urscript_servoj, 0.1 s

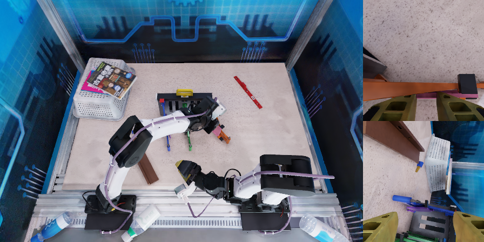R joints 82 90 12 61 27 -83, 123 26 108, 56 79 -26, 15 21 97, 51. L joints -51 121 88 -17 0 1, 342 -123 90, 39 -49 -78, -79 -62 -1, 18. Camera -151 12 970, 49 1 -87, 0 -100 -1
servoj([1.4297, 1.5758, 0.2173, 1.0695, 0.4675, -1.4502]) # right
rq_move(116) # right
servoj([-0.8846, 2.1107, 1.5354, -0.3026, -0.0039, 0.0149]) # left
rq_move(207) # left

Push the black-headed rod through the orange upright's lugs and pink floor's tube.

rq_move(114) # right
servoj([-0.8846, 2.1112, 1.5365, -0.3037, -0.0039, 0.0149]) # left
rq_move(214) # left
